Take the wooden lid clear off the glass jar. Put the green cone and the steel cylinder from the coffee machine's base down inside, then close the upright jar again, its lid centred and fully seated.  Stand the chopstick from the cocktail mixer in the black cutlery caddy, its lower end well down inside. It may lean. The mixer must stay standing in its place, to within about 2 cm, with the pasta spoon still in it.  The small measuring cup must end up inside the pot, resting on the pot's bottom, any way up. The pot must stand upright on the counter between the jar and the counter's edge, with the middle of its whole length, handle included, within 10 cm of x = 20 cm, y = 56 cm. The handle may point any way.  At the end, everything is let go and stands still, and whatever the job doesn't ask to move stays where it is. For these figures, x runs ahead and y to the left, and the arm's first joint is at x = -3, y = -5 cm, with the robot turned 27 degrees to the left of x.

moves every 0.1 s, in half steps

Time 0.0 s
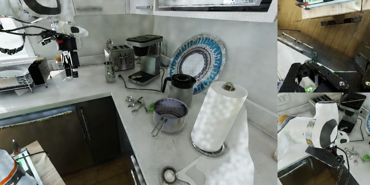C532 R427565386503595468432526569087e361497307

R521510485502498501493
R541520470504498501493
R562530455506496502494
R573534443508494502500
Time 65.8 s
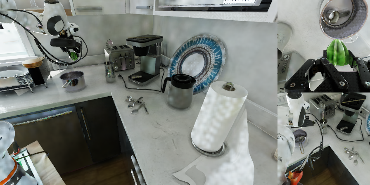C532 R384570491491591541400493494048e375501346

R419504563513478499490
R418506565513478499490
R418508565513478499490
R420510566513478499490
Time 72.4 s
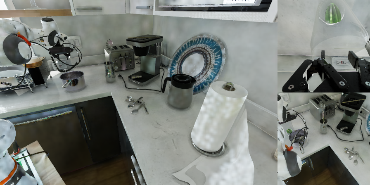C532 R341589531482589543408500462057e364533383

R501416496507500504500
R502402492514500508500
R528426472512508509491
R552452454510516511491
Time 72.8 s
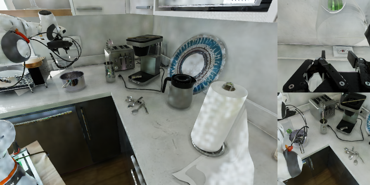C532 R343576533481584550407501464051e366529381

R570486434503524511493
R577506421499526512500
R581514414494528513500
R584516411494528513500
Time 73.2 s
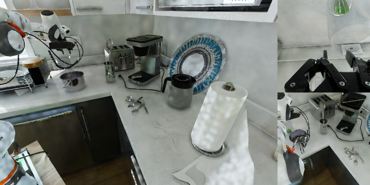C532 R354575528484583554403498476047e369521374

R587516409494530513500
R587514409496530514500
R587514409497530512500
R586514411497530512500
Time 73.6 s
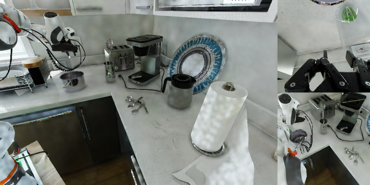C532 R367577520489582556401494490047e371514367

R585514413496530514500
R585514415496530514500
R586514418498530514500
R586514418498532514500
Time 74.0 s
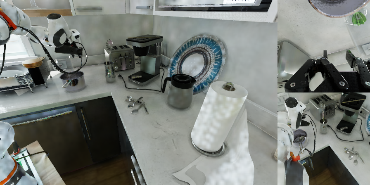C532 R380579513494582557401489505047e374509361

R588514420500532515500
R587516422501532513500
R585516423501532513500
R586516426501532513500
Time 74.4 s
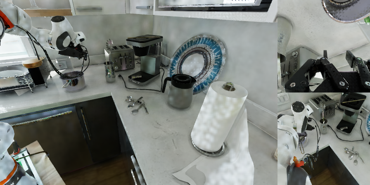C532 R394581506499582558403485520047e376506356

R588516428501532513500
R587516430501532513500
R589516433501532513500
R588518435503534513500
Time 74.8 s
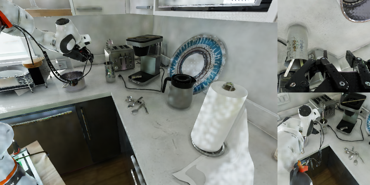C532 R407584500505581558408481534047e378505353

R587518437503534513500
R587520438503534513500
R588520441503534513500
R588520443503534511500
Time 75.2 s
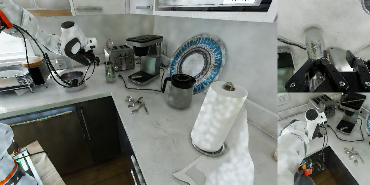C532 R421587495511581558416476549047e380504352

R589520445505534512500
R589520447505534512500
R590522452505534512500
R591524456505534512500
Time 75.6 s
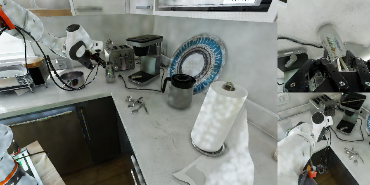C532 R434589490517580558426472561047e381504351

R593528463505534512500
R595532470505536512500
R597534478505536512500
R599534485506536510500
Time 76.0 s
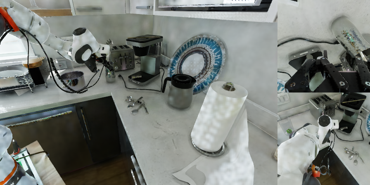C532 R448593486523580556438468571048e384506354

R600530498508534510500
R602530507508534510500
R604530515508534508500
R600530523506532508500
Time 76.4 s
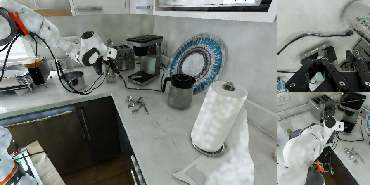C532 R461597486528579554451463579048e386510359

R575522520505524505500
R567520520505522505500
R559516518505520505500
R556512515505518505500
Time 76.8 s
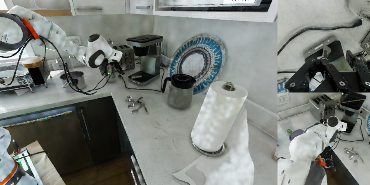C532 R470601489532578553460461583048e389515365

R551512512503516505500
R540508507503512505500
R534508503501510504500
R529506501501510504500
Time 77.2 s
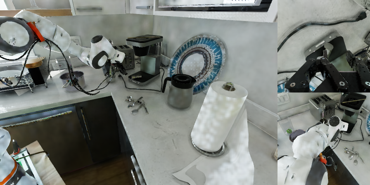C532 R475602491534578553464459584048e390518369

R529506500500510506500
R527506499500510506500
R528506497500510506500
R528506497500510506500
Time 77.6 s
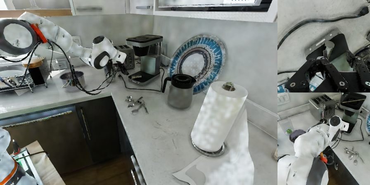C532 R477603493536577552467458585048e391519370

R524506496498508506500
R518504494498506506500
R512502493498504506500
R508500492498504506500
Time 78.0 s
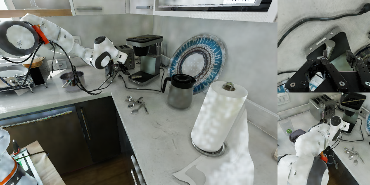C532 R479603493536577552468458585048e392521371

R509500490498504506500
R507500489498504506500
R506500491
R503500495
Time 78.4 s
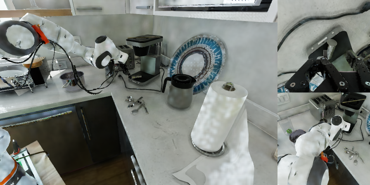C532 R480603492535578551471457586048e392521371

hold
hold
hold
hold
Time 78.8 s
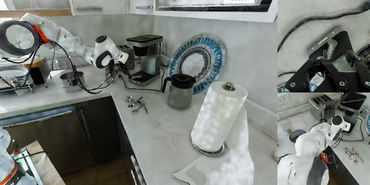C532 R480603492535579551471457586048e392521371

hold
hold
hold
hold
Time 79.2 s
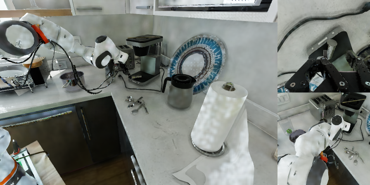C532 R480603492535579551471458586048e391521372

R508518510
R513536520501502498500
R520552532
R528562541501504498500
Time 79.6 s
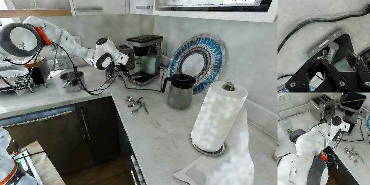C532 R480608494535579550471459586048e392524374

R536560545
R539556546504504499500
R536546543506504500500
R531536539506504502500
